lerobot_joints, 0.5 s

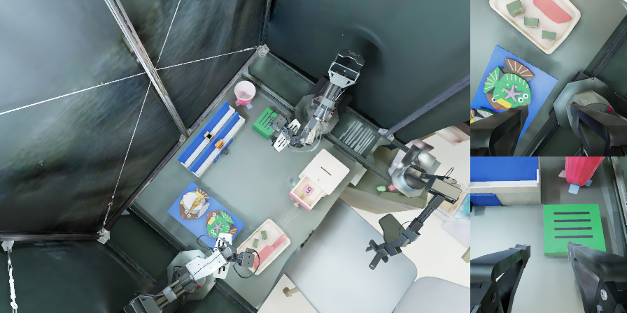R joints 9 -15 48 -43 73 122, 101 -240 130, 66 -2 -75, -3 -100 0, 42. L joints -17 -34 31 0 92 42, -44 296 232, -1 0 -100, -51 86 0, 52. Camera -40 195 1511, 14 -17 -97, -78 -62 -1
{"right_j1.pos": 9.3, "right_j2.pos": -14.9, "right_j3.pos": 47.6, "right_j4.pos": -43.3, "right_j5.pos": 72.9, "right_j6.pos": 121.6, "right_grip.pos": 69, "left_j1.pos": -16.6, "left_j2.pos": -33.6, "left_j3.pos": 30.9, "left_j4.pos": -0.2, "left_j5.pos": 92.2, "left_j6.pos": 42.1, "left_grip.pos": 85}

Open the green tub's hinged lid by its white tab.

{"right_j1.pos": 25.0, "right_j2.pos": -10.1, "right_j3.pos": 56.9, "right_j4.pos": -44.9, "right_j5.pos": 78.9, "right_j6.pos": 140.4, "right_grip.pos": 69, "left_j1.pos": -16.6, "left_j2.pos": -33.6, "left_j3.pos": 30.9, "left_j4.pos": -0.2, "left_j5.pos": 92.2, "left_j6.pos": 42.1, "left_grip.pos": 86}
